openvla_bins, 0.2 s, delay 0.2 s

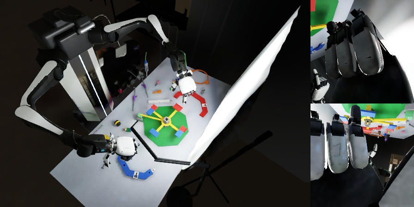R -159 251 864, -12 10 99, -99 6 -13, 95, tips 35 127 69, 35 6 77, 23 74 8, 39 72 -5, 53 72 -17. L 154 -52 1061, -49 65 58, 56 75 -36, 88, tips 24 -128 74, 26 -14 79, 20 -74 9, 32 -73 -5, 47 -73 -20. Camera 1024, 0 -54 -84

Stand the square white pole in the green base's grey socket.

128 128 128 128 128 128 255 128 128 128 128 128 128 128 128 128 128 128 128 128 128 128 128 124 145 131 144 127 193 128 129 128 128 127 128 128 128 128 128 128 128 128 128 128
